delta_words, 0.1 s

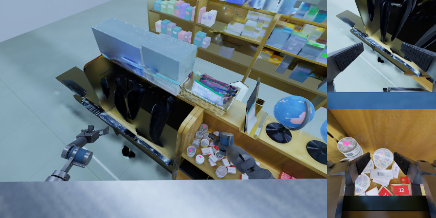R 378 995 539, 21 72 66, 95 -1 -30, 64. L -406 859 516, -2 68 73, 100 0 3, 92. Base. Camera 1068, 0 79 61, 100 1 0

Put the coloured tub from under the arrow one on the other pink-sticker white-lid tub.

R right 2 up 1 away 1 tipaway 0 close 15 L right 0 B500500500
